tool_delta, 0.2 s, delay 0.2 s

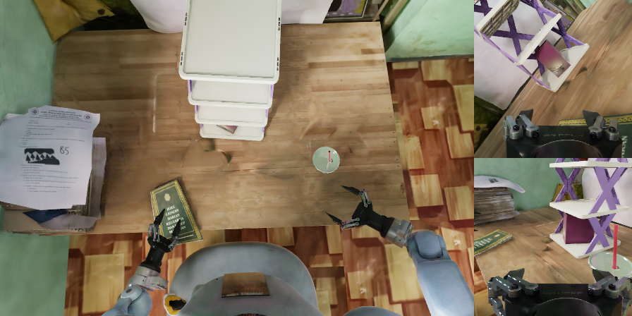R 313 1134 135, -79 34 51, 55 0 84, 102. L -223 1203 86, 28 28 92, 56 73 -39, 78. Camera 1324, 0 97 23, 100 0 0

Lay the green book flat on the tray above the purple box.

R500500500500500500501 L455541406509495550499
